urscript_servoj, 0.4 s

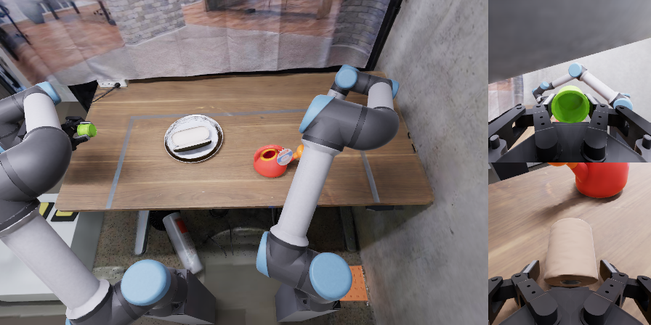R joints -205 -36 61 -70 -81 -171, 617 -343 21, -56 43 -71, 60 80 0, 84. L joints -146 -51 69 2 -144 196, 425 462 339, 0 -98 19, -100 0 0, 42. Camera -134 -32 1042, 52 1 -86, -3 -100 -2
servoj([-3.5742, -0.6350, 1.0587, -1.2163, -1.4152, -2.9899]) # right
rq_move(2) # right
servoj([-2.5407, -0.8942, 1.1996, 0.0272, -2.5119, 3.4143]) # left
rq_move(130) # left

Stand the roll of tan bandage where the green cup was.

servoj([-3.5738, -0.6356, 1.0562, -1.2135, -1.4153, -2.9895]) # right
rq_move(122) # right
rq_move(249) # left
